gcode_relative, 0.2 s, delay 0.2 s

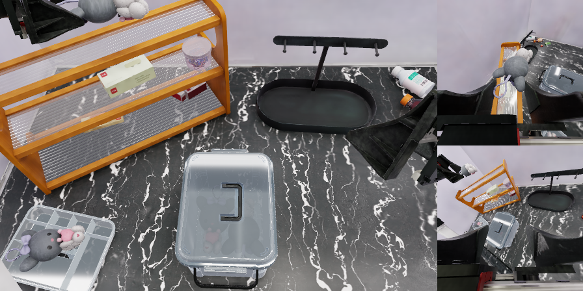R 268 -171 345, 81 54 -22, 40 -80 -45, 87. L 478 275 389, 54 -82 -21, -84 -53 -9, 63. Camera 4 0 705, 56 7 -83, 4 -100 -6

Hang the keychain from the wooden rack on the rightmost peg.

T1 G91 G1 X7.7 Y18.3 Z-14.5 A-3.5 B-1.4 C5.0 S78.4
T2 G91 G1 X-19.2 Y-15.3 Z-5.5 A3.2 B-0.7 C-2.7 S22.4
